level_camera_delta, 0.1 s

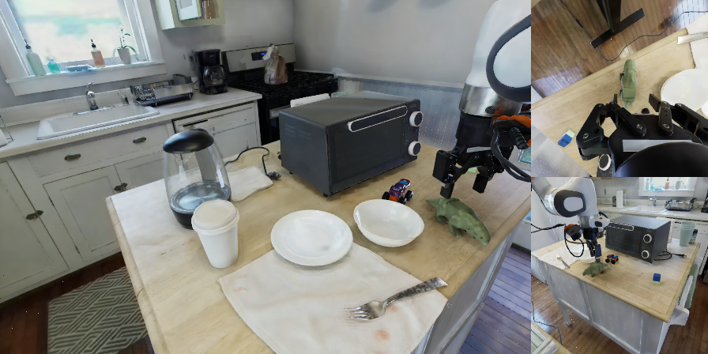R 384 326 480, 0 100 0, -98 0 -18, 72. Camera 413, -4 47 88, 100 8 0

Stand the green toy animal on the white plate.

R500546506500501500499
